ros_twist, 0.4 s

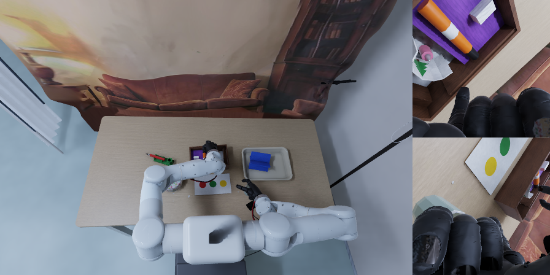R 289 -181 118, 47 86 -21, -55 48 69, 81, tips -25 -100 197, -19 -202 203, -5 -135 119, 4 -134 105, 26 -135 103. L 527 -16 106, 0 0 -100, 100 3 0, 74, tips -12 109 199, -2 202 200, -2 143 106, 14 142 90, 39 133 86. Camera -103 27 1410, 50 -2 -87, -4 -100 0

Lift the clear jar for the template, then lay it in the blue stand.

right_twist: {linear: {x: 0.007, y: -0.103, z: -0.026}, angular: {x: -0.42, y: -0.50, z: 0.36}}
right_gripper: {position: 0.080}
right_thumb: {thumb_x: 0.000, thumb_y: 0.000, thumb_z: 0.000}
right_index: {index_x: 0.000, index_y: 0.000, index_z: 0.000}
right_middle: {middle_x: 0.000, middle_y: 0.000, middle_z: 0.000}
right_ring: {ring_x: 0.000, ring_y: 0.000, ring_z: 0.000}
right_little: {little_x: 0.000, little_y: 0.000, little_z: 0.000}
left_twist: {linear: {x: 0.001, y: -0.001, z: 0.001}, angular: {x: 0.00, y: 0.00, z: 0.00}}
left_gripper: {position: 0.076}
left_thumb: {thumb_x: 0.000, thumb_y: 0.000, thumb_z: 0.000}
left_index: {index_x: 0.000, index_y: 0.000, index_z: 0.000}
left_middle: {middle_x: 0.000, middle_y: 0.000, middle_z: 0.000}
left_ring: {ring_x: 0.000, ring_y: 0.000, ring_z: 0.000}
left_little: {little_x: 0.000, little_y: 0.000, little_z: 0.000}
